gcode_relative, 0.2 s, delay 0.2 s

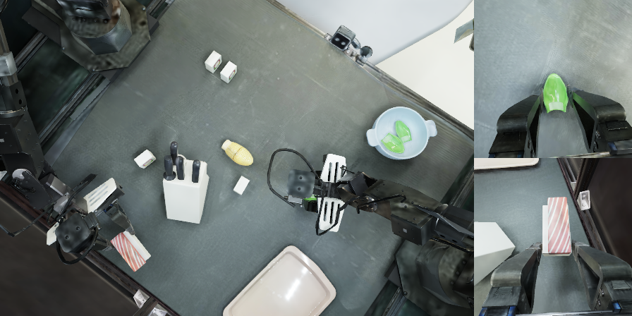R 339 -122 96, 17 74 -65, 97 -23 -1, 36. L 38 136 16, 16 -34 -93, -89 -45 2, 30. Camera 159 27 763, -12 -8 -99, -58 81 0

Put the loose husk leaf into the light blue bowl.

T1 G91 G1 X-17.2 Y29.4 Z18.4 A-0.5 B-0.3 C3.4 S25.1
T2 G91 G1 X-6.2 Y3.4 Z20.1 A0.3 B0.3 C-1.5 S19.8
